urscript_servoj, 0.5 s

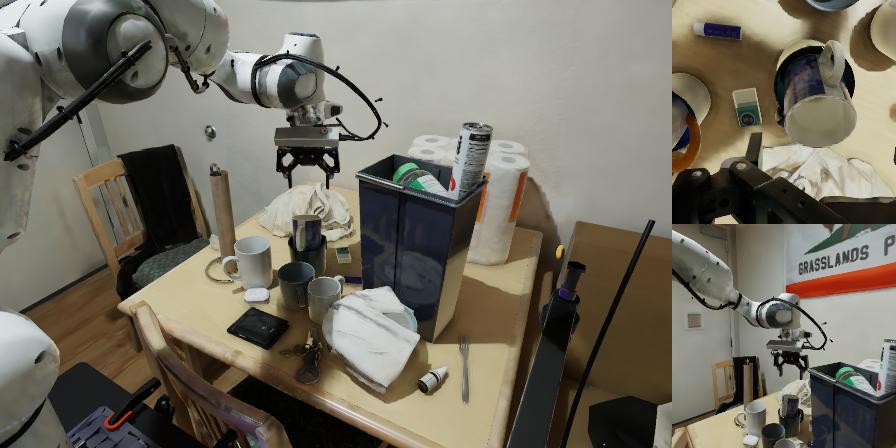R joints 6 28 -4 -88 4 119 -28, 705 45 256, 6 3 -100, -48 88 0, 87. Camera -48 -471 664, 75 44 -49, 50 -86 0
servoj([0.1075, 0.4974, -0.0642, -1.5332, 0.0637, 2.0845, -0.4930])
rq_move(2)

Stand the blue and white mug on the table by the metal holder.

servoj([0.0797, 0.6294, -0.0191, -1.3890, 0.0769, 2.0009, -0.6746])
rq_move(0)
